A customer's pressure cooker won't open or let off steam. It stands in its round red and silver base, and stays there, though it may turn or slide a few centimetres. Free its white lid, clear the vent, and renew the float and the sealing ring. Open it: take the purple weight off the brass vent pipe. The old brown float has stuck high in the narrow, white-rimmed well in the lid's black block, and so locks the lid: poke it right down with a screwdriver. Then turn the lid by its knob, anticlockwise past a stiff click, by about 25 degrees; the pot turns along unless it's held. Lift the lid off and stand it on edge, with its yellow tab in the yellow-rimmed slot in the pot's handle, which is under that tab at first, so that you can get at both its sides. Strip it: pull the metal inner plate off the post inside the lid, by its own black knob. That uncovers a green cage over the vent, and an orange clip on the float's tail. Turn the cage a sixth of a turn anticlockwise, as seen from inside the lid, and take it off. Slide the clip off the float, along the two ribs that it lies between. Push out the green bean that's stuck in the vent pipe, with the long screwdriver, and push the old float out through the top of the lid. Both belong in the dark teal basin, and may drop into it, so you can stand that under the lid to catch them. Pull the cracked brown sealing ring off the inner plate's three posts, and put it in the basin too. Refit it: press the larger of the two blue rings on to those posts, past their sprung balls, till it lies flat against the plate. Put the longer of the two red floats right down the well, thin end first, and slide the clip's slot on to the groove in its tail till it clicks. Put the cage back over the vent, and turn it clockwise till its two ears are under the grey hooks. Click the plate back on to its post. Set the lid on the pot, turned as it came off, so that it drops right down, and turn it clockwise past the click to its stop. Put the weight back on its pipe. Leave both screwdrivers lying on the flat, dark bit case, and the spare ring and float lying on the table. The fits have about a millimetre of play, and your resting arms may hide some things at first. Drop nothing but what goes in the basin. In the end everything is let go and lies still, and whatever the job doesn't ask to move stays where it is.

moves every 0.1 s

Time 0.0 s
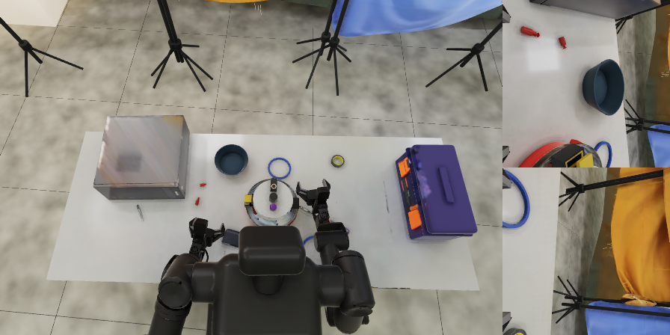C568 R560819372487528595599503513106e572782235 L451820324516558580598501480107e426758202

R497489490494499501460 L505503513499505503460
R493479481489497501460 L510505525497510507460
R494472480490497501460e528490488 L511502531498510507460
R492474479489498501469e529491494 L513501532499510507460
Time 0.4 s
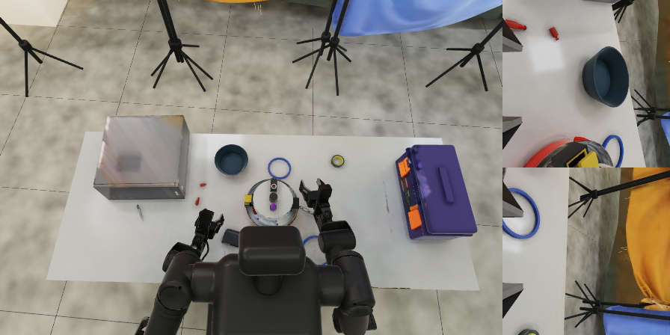C568 R558813365484541590599508514061e577780231 L455822332519563575595509469059e421765213

R487474477488496500482 L514503533498512508470e478524546
R487474480490497501491 L512503530498511507483e480520545
R486477482490499500500 L512503531499510507495
R480480481488500500500e492507515 L513505531498511507500
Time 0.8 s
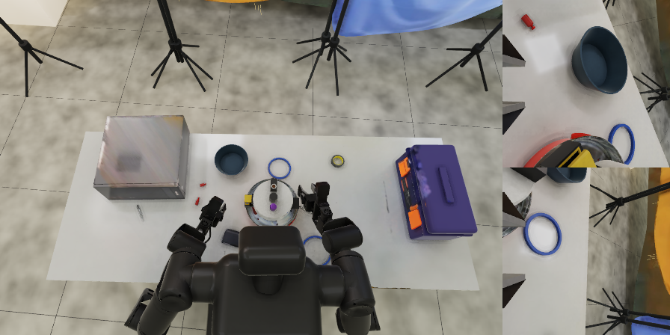C568 R551805355481558579598512515048e578780232 L460825344523568570587517454036e415773230

R478478484490500500500e487509521 L512503531498511507500
R478480486491501499500 L511503530498510507500
R473483485490502499500 L512504530498511507500
R469483485490503500500 L511504531498511508500
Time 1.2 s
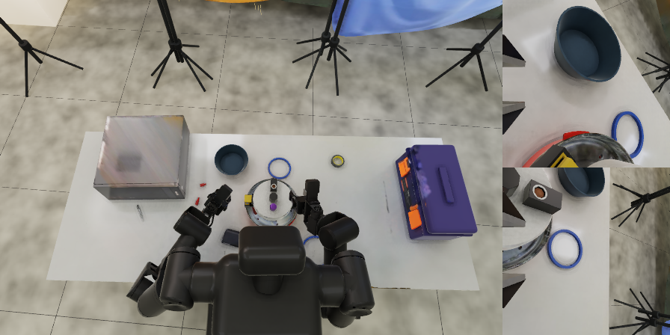C568 R540799347484570569599512511048e566784241 L465827355527573563577523441036e412776249

R480487494495502501500e479504516 L506501520499506505500
R485495491492502498500 L508502521499507505500
R478497483488503497500 L510507526497510508500
R475497482487503497500 L509504530498510508500
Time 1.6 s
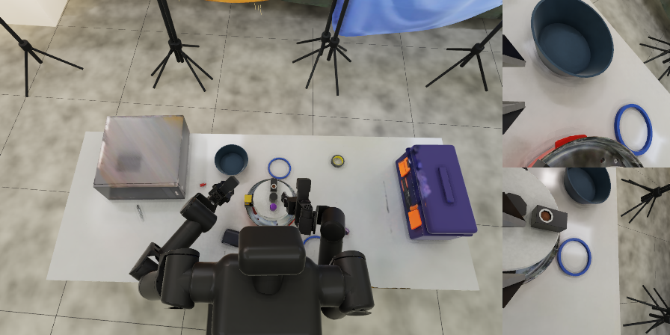C568 R533796344487576564599512505048e565784250 L469829364527577558567528431036e411776265

R474500477485504496500e662444592 L511503531498511508500
R482505481487501495500e661431599 L506503519498507505500
R492518470483504490500e648385639 L505501520499506505500
R503529465479508486500e605364650 L507505520498507506500
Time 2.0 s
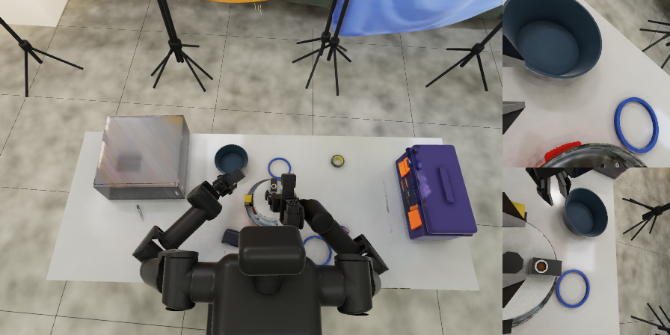C568 R514787342478577560597519511048e594774273 L472831373527581552556531423036e412774278

R524537470480511484500e571377620 L505501517499505504500
R543543476481516481500e543379604 L506501514499505503500
R550539485483518480500e520392585 L506503513499505504500
R544529493488516482500e503411567 L506502514499505504500
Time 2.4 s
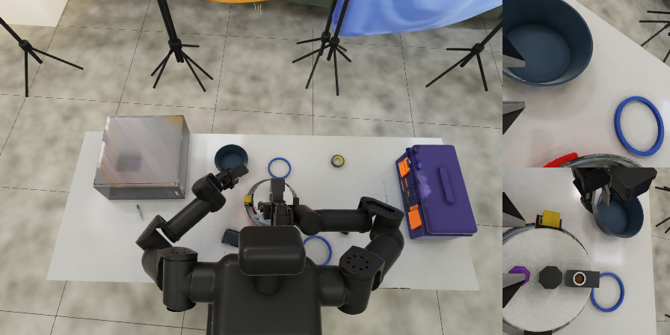C568 R513795332488588545599512502048e605749302 L474832378526583549549532419036e414772287

R533518498493512486500e492435547 L505501511499504503500
R514506500498505492500e488462528 L503501510500503502500
R499500497498500497500 L504501508499503502500
R496500496498500498500 L503502507499503502500
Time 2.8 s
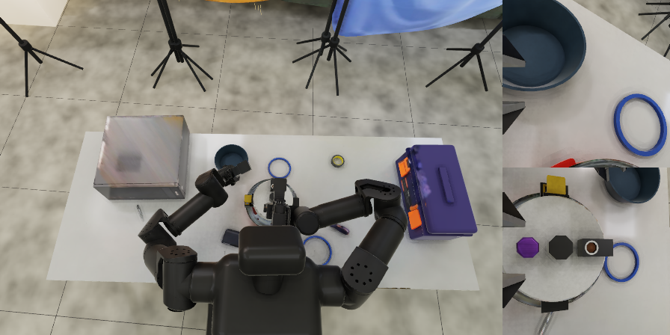C568 R518798331501592540600502494048e602734314 L475832382525585546544533416036e415770292

R496500497498501498500 L503500507
R496501496498501498500 L503501506500502502500
R497501498 L503501505
L503500503
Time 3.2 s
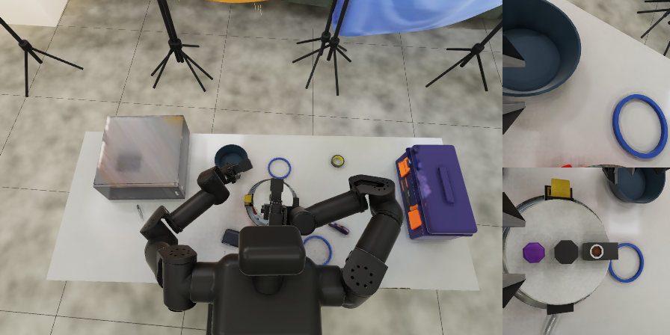C568 R517798330502592538600500493048e598731318 L476832384525585546542534416036e416769294

Re498492504
Re498493503
hold
hold
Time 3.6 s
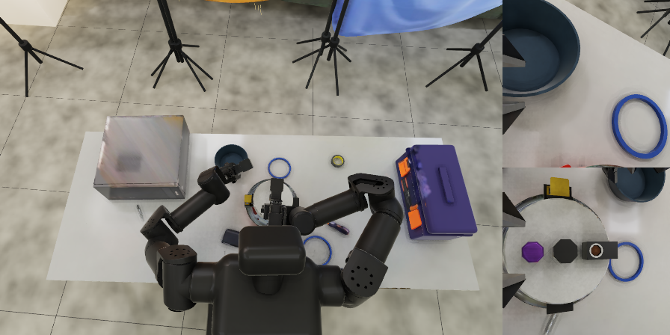C568 R517798330503592538600500493048e597730319 L477832384525585546541534415036e417769294

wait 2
R501509506499500500494 L502512501499501500494
R502515511499501500494 L503522501499501500494
R504516512 L503524500499500500495
R503510506e493488507 L502514499
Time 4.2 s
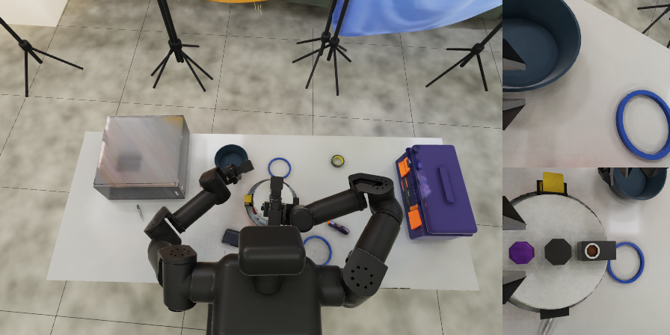C568 R517803333503593537600501492042e597730319 L478839385525586545541533415030e419770295

R502510504e491485509 L501511500
R502510507501501499500 L501512502
R502511505 L501513502
R501509503 L501510501
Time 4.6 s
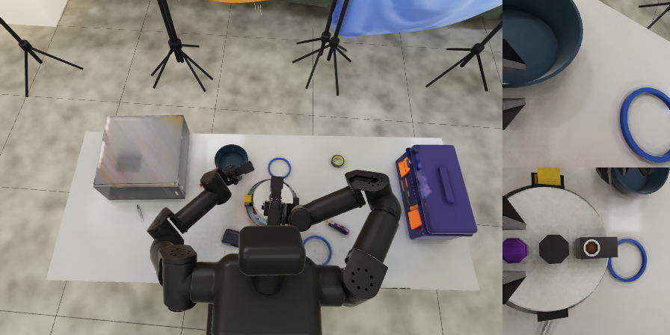C568 R518807335504593537600500491042e594727321 L478843386525586545541533415030e421771295

R501508501e492491506 L500505500500500500470
R501508501e491488507 L500501500500500500470
R501506502 L500500500500500500482
R501507501 L501501498500500500492
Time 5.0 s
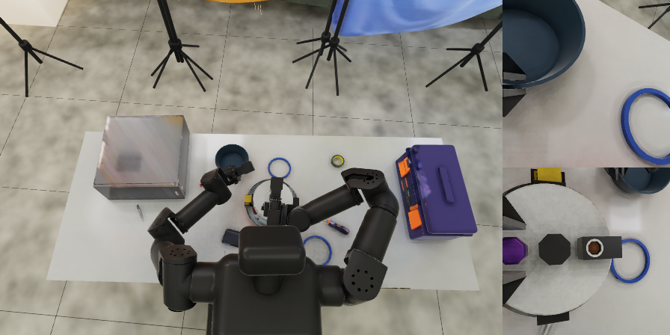C568 R518810335503593537600500491042e592725323 L478844386525586545541533415009e422771295

R501507501 L501501498500500500492
R501504500500500500460e495495503 L500501498500500500492
R500502500500500500460e495494503 L500501498
R500500501500500500470 L501501498
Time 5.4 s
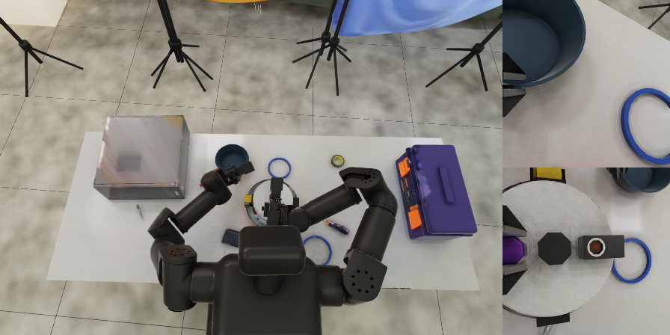C568 R518811335504593537600500491028e591724323 L478844386525585546541534415008e422771295

R500500501500500500472 L501501499
R501500501500500500472
R500499501500500500472
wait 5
R500488501 L497488489500504500492
R500476500 L493475478500508500492
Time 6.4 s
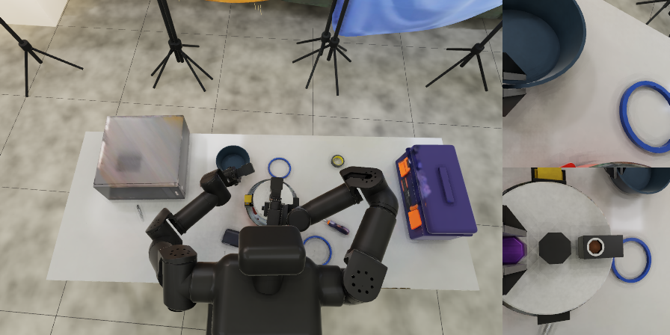C568 R518810335504593536600499491028e591723323 L479843384526586544539533414008e420771294

R504476510501497502490 L489480472500510500492
R509483520500493502490 L489491469501511500492
R514485525500492502490e523470491 L488499465500512500492
R509488519501496502490e513478494 L492499477500508500492
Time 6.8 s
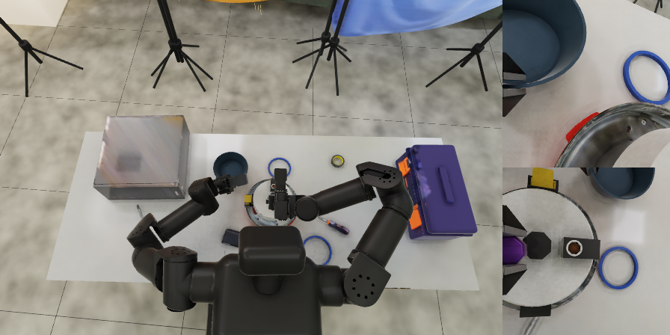C568 R521801341497593536600503501028e599713320 L473838370533586539524533409008e405766286

R513493522501495500490 L492499478500508500492
R515497527500490501490 L493497471501511500492
R519495536501490501490 L487500465500512501492
R514496523501494500490 L493499478500508500492
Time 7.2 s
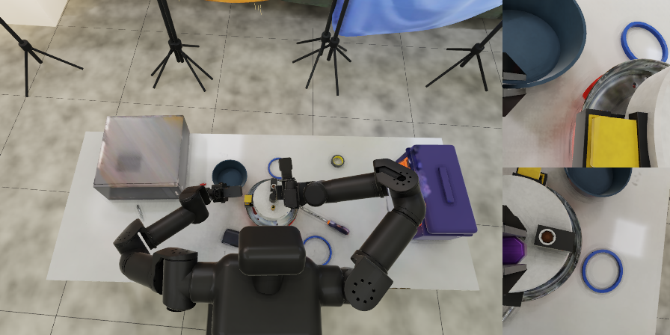C568 R526799351491593535599504514028e604706317 L470838359539586534511533406008e397761280

R513504522501494498490 L492499479500507500492
R513513525501490497490 L492498471501510500492
R516514533502490496490e498502502 L488501465500512501492
R510509520501494497490e499504501 L493501478500508500492
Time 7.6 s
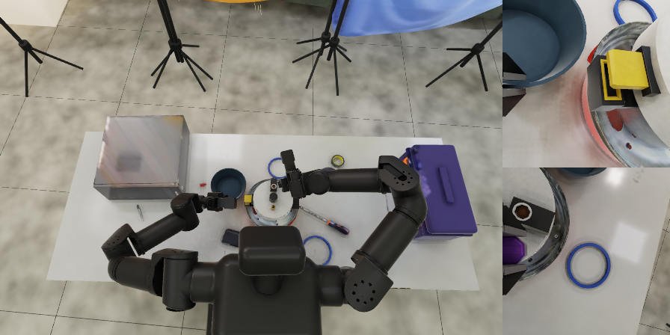C568 R531803360490593535596500527028e604704317 L467838348543586529498533405008e390755275

R508512519501494498490 L494500479500508500492
R509518523501490497490 L493499472501510500492
R515523528502490496490 L490501465500512501492
R510516517501494497490 L494501477500508501492
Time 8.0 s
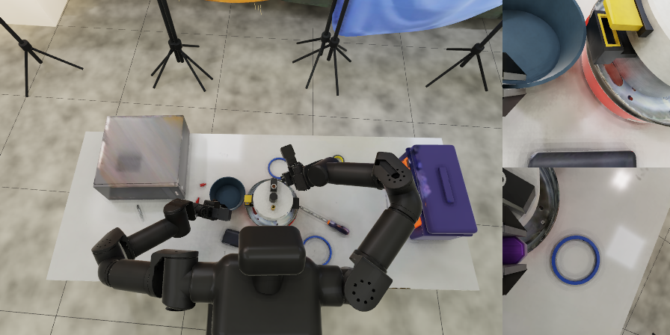C568 R535809369488593536592497539028e601705319 L464838337546586523485533407008e385750272

R510519513500493498490 L496503484500505500492
R510525517500489498490 L497504483501506499492
R516530520500489497490 L495506480500507500492
R509519511500494498490e495511503 L497504487500504500492
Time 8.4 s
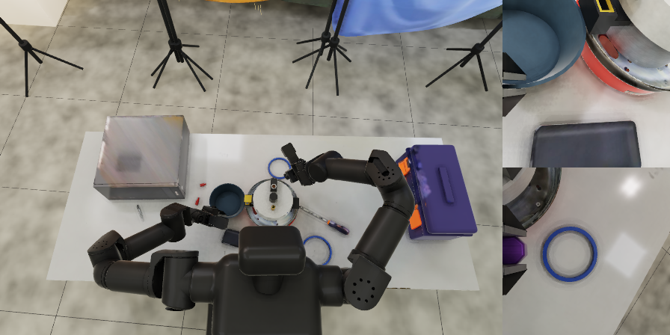C568 R538817376485593535586495551028e597708322 L463840331548585519478533408008e383747270

R509521508499494499490e497514502 L498505496
R507528510499490501490 L498509500
R512534513499489501490 L499511500500501501492
R509524506498493500490 L500507500
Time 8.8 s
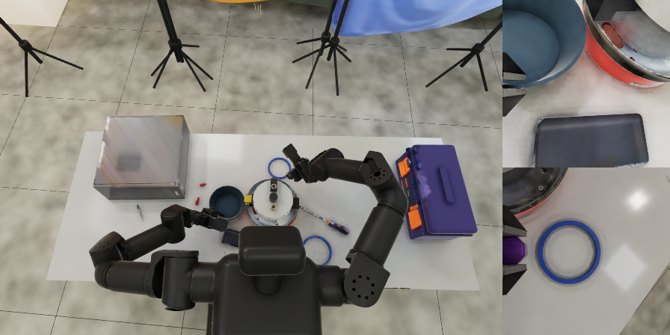C568 R541828380479593531578496563028e594715323 L462844329548586519476533409008e384748269

R510525505499494500490 L500502501500500500522
R508530507499490501490 L499500502500500500522
R512535506498490500490 L499499502500500500517
R509525505498493500490 L500499502500500500505
